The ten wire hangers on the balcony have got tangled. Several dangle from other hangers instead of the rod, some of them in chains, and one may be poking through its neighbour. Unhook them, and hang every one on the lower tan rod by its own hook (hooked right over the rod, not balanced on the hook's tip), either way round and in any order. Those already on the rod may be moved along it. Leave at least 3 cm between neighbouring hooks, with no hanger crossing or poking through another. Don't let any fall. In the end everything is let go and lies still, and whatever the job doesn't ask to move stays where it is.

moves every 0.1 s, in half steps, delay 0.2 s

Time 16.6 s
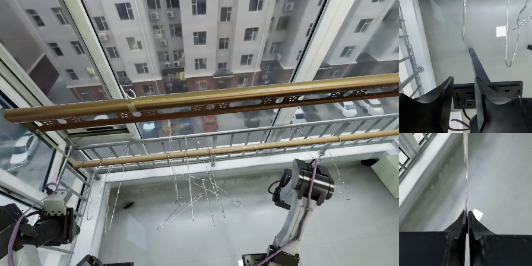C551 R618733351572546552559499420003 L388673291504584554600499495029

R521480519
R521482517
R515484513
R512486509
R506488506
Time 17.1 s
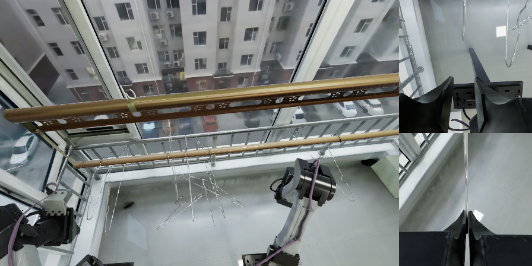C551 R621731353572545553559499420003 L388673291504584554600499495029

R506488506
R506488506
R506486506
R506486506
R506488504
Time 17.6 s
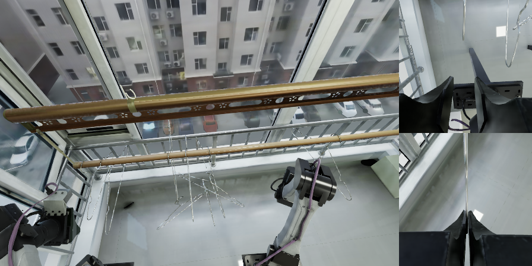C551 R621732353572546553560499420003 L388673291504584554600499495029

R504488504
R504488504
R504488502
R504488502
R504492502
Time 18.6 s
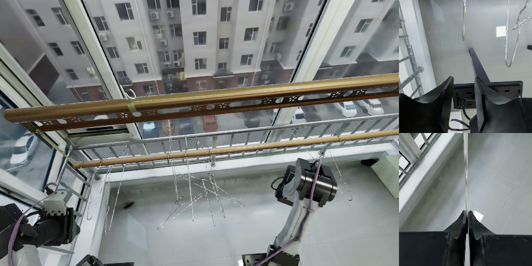C551 R622730354573545552559499419003 L388673291504584554600499495029

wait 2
R502524494496502504498
R505548488494504508498
R501588476489504515498
R494632458483504521498
R471650440479494525498
R449640443480484527498
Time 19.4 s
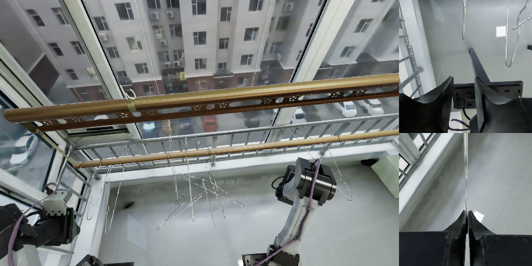C551 R623737353573548549556498417003 L388673291504584554600499495029

R436588468491466523498
R427552484495454520498
R416526493497446514498
R410516501495440510498
R404500504496436506498
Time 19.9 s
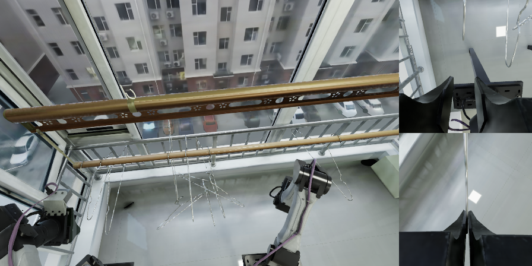C551 R615753346559562552567498426003 L388673291504584554600499495029

R399484512498434504498
R409452517506432500498
R426422524512434499498
R453396515518434499498
R470386504518434501498
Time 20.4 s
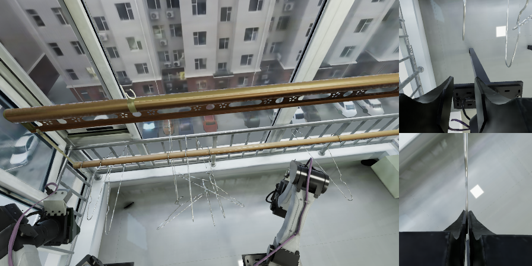C551 R601749346539565565587498451003 L388673291504584554600499495029

R483394477510434505498
R486412457504434506498
R473436446495436512498
R457456439491436516498
R443460449489440517498
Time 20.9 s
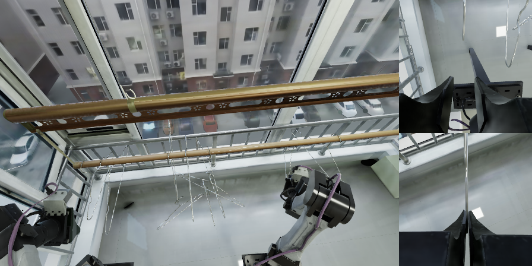C551 R607721347522551583597497476003 L388673291504584554600499495029

R442452463493444518498
R446422493499452514498
R449400511505458514498
R449388517507466512498
R449386517509472513498
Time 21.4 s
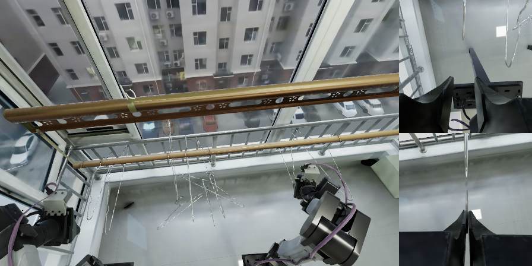C551 R605704344503552585600497498003 L388673291504584554600499495029

R452404501507478514498
R454420491507480514498
R460458472503482516498
R467486454501484516498
R473506448499486514498
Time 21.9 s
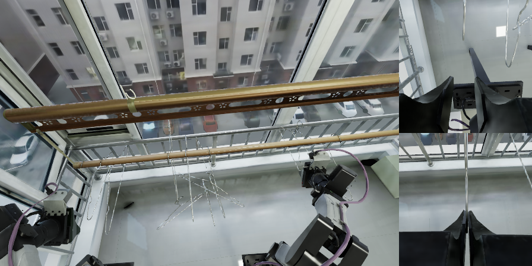C551 R603682346498545589600496504003 L388673291504584554600499495029

R473514450499484512498
R466526456499482512498
R464536458499482514498
R462544462499482514498
R464544466501482512498
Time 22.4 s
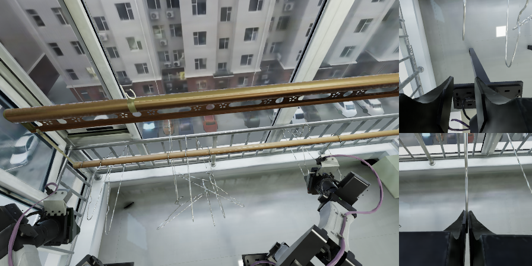C551 R605681337499545589600497503003 L388673291504584554600499495029

R464542472503482510498
R465540474503484510498
R467540480503484510498
R469542486506484508498
R468532492506484508498
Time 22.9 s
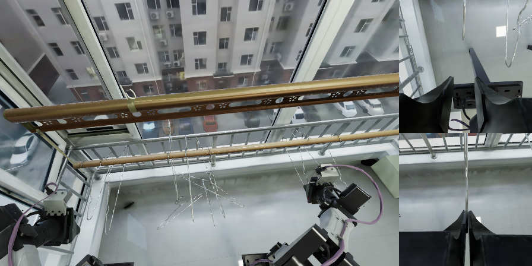C551 R605688331497547588600498504003 L388673291504584554600499495029

R470524498508484508498
R474518500506486508498
R474518502505488510498
R474518502505488510498
R474518502505488510498
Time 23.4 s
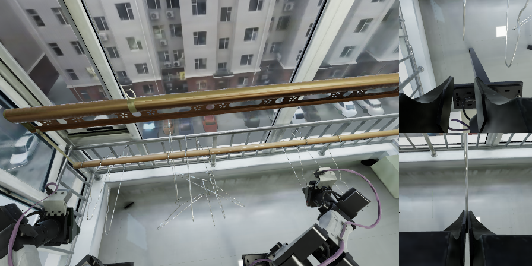C551 R604690330496547588600498505003 L388673291504584554600499495029

R476516501503490510498
R480512499502492508498
R486508497500496506498
R492506496
R496506496
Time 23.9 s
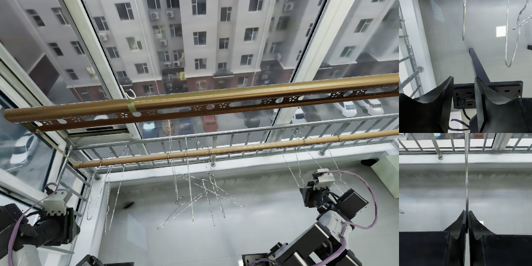C551 R601691331490544589599501511003 L388673291504584554600499495029

R498506496
R498506496
R498506496
R498504496
R498504496
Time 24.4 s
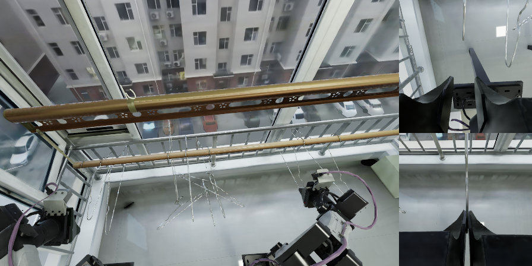C551 R601691331489544589599501511003 L388673291504584554600499495029

R498504496
R498504496
R498504498
R500504498
hold
R500502498498500500528
R500502498498500500528
R500502500500500500521
R506494504
R508492506
R508490506504500496500
R508490506504500494500
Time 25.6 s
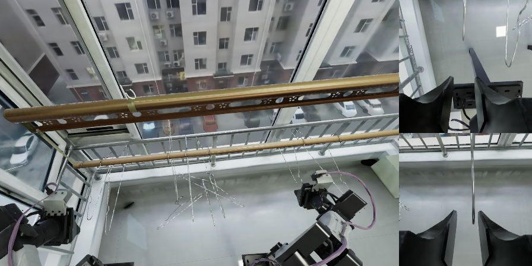C551 R600693329488546588599505511029 L388673291504584554600499495029

R508484496504500494500 L517494511502508498538
R509480484504500496500 L535486520506514496538
R510470471504500496500 L560476532510524495523
R502462460504496498500 L574464540514528493500
R494454460506492498500 L584458545517530491500
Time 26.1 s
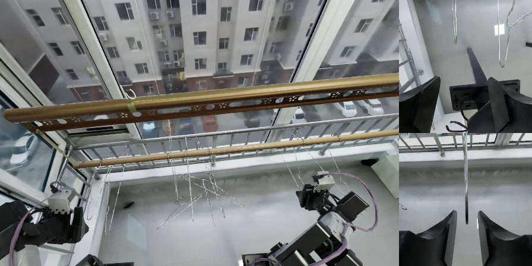C551 R602693327492547588600503507029 L394672293510583554599497485067

R492448461506490498500 L587456547517528491500
R486452463506488500500 L589466549519526489500
R482454463506488502500 L591472553519524489500
R480488461506488504500 L593492561519520491500
R478522457508490504500 L598514568519520491500
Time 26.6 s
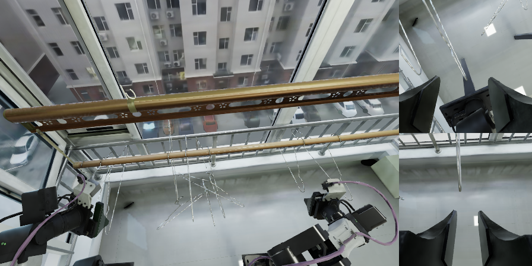C551 R606688317494547588600500506029 L415666300533577554589494455067

R478544461508490506500 L594554572516516495500
R474552468508490506500 L588578577514512497500
R471530486508488506500 L578594579516508499500
R474508498508490504500 L572596578520506499500
R478492507510492505500 L560602572522504499500
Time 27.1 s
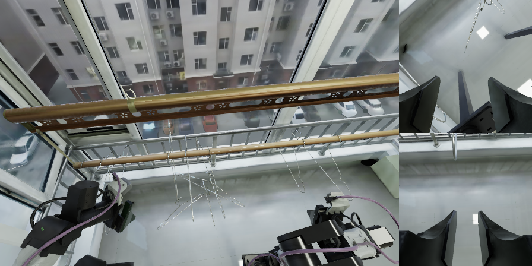C551 R606697309493548587600500508029 L436678307546575548577493436067

R478488507510496507500 L552604567524504499500
R476490507509496511500 L539604558524502501500
R476490507507498510500 L535602552524502501500
R480492505505498510500 L530600540522500505500
R484494503504498508500 L526602532522498507500
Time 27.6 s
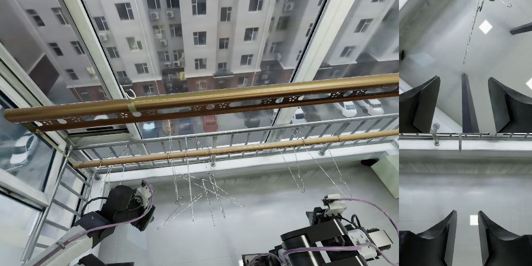C551 R605696309491546588599498511029 L444705311545577545572498431067

R490494503 L521602517519494513500
R496496502 L516604507517490515500
L502598496517488515500
L489596489515484515500
L475582487515484511500
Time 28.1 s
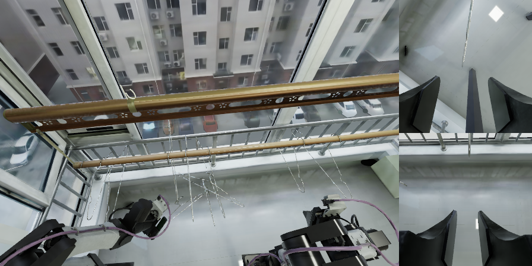C551 R603696309489544589599503511029 L446732306535584542569507428067

R504500500 L471572490516484507500
R504500500 L476550501516486501500
R504498500 L485536509516488499500
R504498500 L499510520516492495500
R504500500 L501500518514494495500
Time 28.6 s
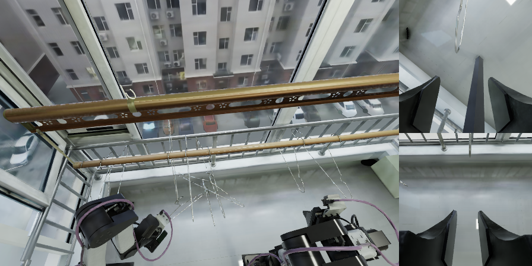C551 R603696309489544589599503511029 L440749299524587543571514431067

R504500500 L499494514510494497500
R504498500 L492498508506494500500
R504500500 L486502501504496504500
R504500500 L484504499502496504500
R504500500 L486504499
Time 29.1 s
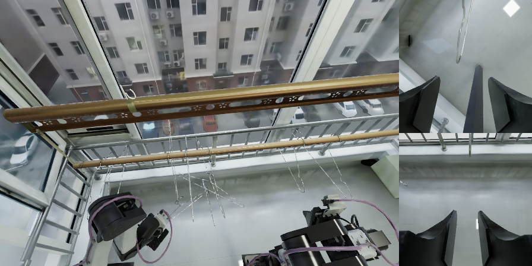C551 R603696309489544589599503511029 L442748302528583548572515433067

R504500500 L488502497
R504500500 L490500497
R506498498 L494500498
R506500498
R504500500
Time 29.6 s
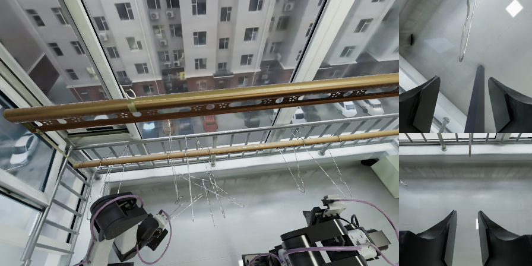C551 R603696309489544589599503511029 L440749302526583549573517433067

hold
L504510506
R504500498 L505520510
L511534521
L520538533
L530540542504502496500
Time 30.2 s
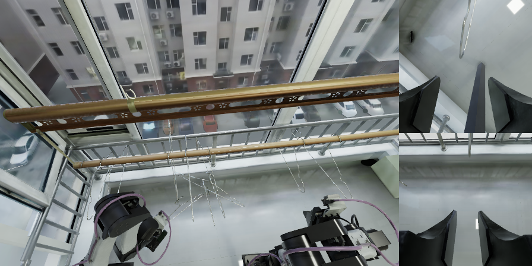C551 R603696309489544589599502511029 L439752301523585547573517434067

L532542542504504496500
L528538538504506496500
L522534533502506496500
L519522523502506496500
L517514515502508496500
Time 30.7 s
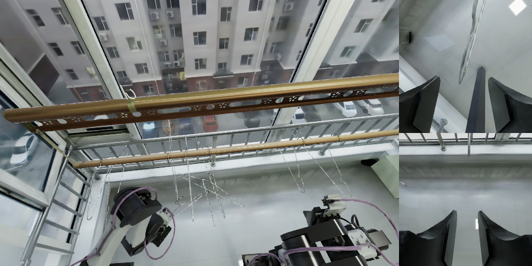C551 R603695309489544589599502511029 L442761308522584549575518436067

L516508509500510498460
L514504505500508498460
L514502505500508498460
L512502503498508498472
L514502505498508498478
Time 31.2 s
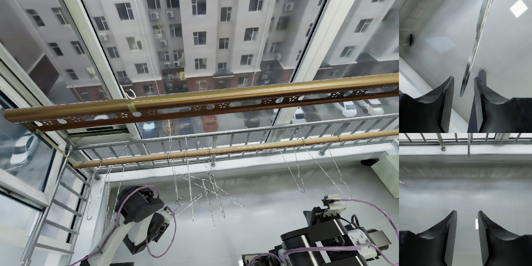C551 R603695309489544589599502511029 L442762309522584550575518436021

L512502503498506498495
L506502498
L502502496
L500502496
L494490494496500504498
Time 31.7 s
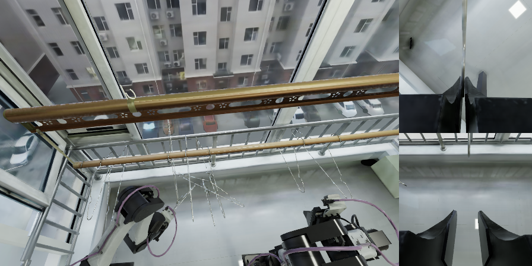C551 R603695309489544589599502511029 L444762310525583550573518434003

L490478491496500506498
L488462491494500508498
L490448493496500508498
L485448487493500510498
L479452481491500512498
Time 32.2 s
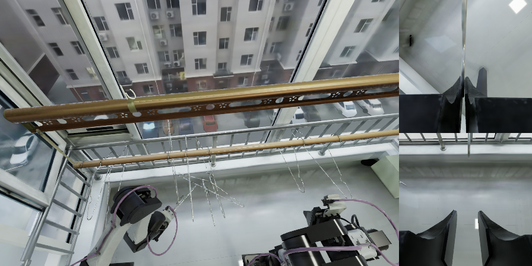C551 R603695309489544589599502511029 L444759309523585548572518433003

L473458476489498515498
L473458474489498515498
L473460474489498515498
L471460476489498515498
L471460476489498515498
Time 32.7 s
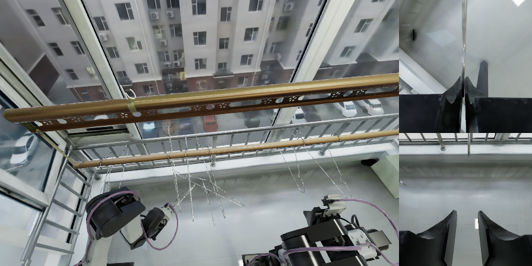C551 R603695309489544589599502511029 L442750308519588543571518432003

L471460476489498515498
L471460478491498516498
L473458480491498516498
L477456485493498516498
L481452489493498516498
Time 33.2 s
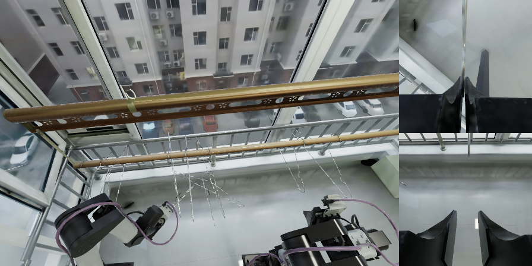C551 R603695309489544589599502511029 L439743304514591538570518431003

L480450491493498516498
L481450489493498518498
L481450487495498516498
L483452485497498516498
L487450485499498512498
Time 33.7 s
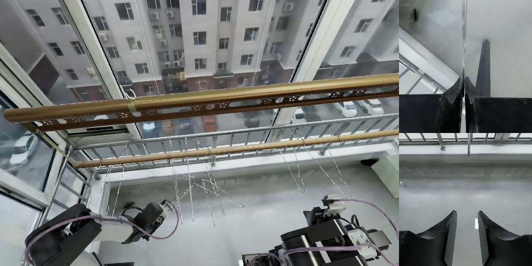C551 R603695309489544589599502511029 L437735302509594532569517430003

L491450489501496510498
L491448489504494508498
L491446489506494506498
L485450485506492504498
L477454481506492504498
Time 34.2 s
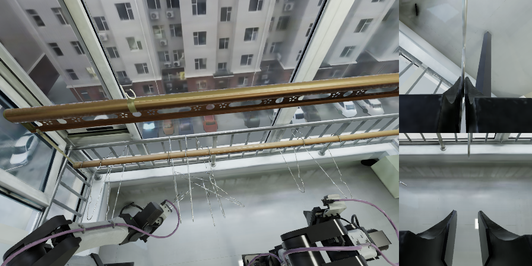C551 R603695309489544589599502511029 L437727299507595530567518428003

L469464474506492506498
L462474468504492506498
L462486472504492508498
L456494469501492510498
L459498474502492508498
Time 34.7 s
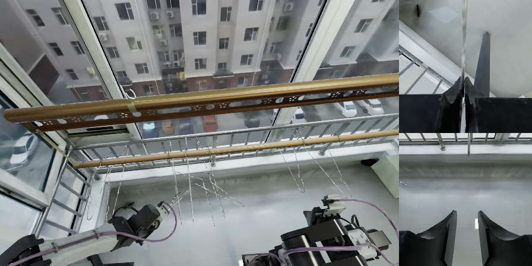C551 R603695309489544589599502511029 L435721295509594532567518428003

L461496476504494506498
L469496482506494506498
L473496484504494506498
L473498486504494506498
L471498486506492506498
